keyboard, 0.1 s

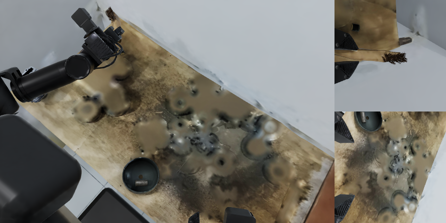R 121 652 31, 9 82 56, 99 0 -16, 89. L -203 754 732, 7 60 79, 76 -54 35, 19. Camera 952, 0 90 45, 100 0 0

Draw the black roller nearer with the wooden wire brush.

L> d10 f21 s22 i3 e7 j6 x19
